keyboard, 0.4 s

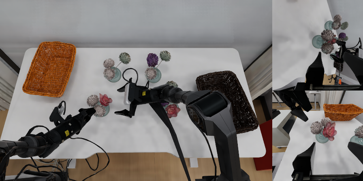R -67 811 330, -85 52 6, 6 -1 100, 100. L -186 771 251, 45 61 65, 55 -76 34, 71. Camera 907, 1 90 43, 100 -1 0

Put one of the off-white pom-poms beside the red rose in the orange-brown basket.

R> a30 f17 q5 j2 L> d4 f9 w3 k1 l4 x1
